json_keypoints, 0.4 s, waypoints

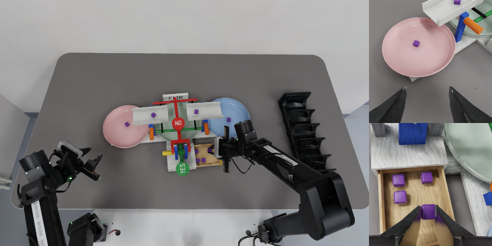R 295 -110 55, 16 63 -76, 99 -6 15, 15. L 240 303 172, 67 -37 -65, -49 -87 -1, 44. Camera 16 7 896, 43 -1 -90, 1 -100 1
{"right": {"points": [276.7, -185.5, 146.0, 278.0, -108.6, 52.2, 312.9, -110.8, 57.6]}, "left": {"points": [159.9, 347.4, 249.3, 224.6, 275.3, 171.6, 255.8, 331.2, 172.2]}}

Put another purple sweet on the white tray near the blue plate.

{"right": {"points": [293.1, -182.9, 216.5, 299.9, -106.1, 124.0, 319.7, -106.9, 126.9]}, "left": {"points": [159.8, 347.5, 249.2, 224.6, 275.3, 171.5, 255.9, 331.4, 172.1]}}
